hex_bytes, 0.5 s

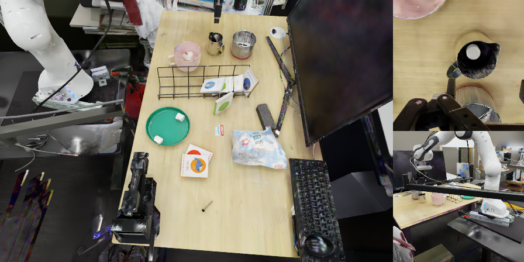R 94 627 888, 0 100 2, 6 -2 100, 70. Camera 822, 1 89 46, 100 -1 0

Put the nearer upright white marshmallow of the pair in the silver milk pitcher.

80180281C80080080035B
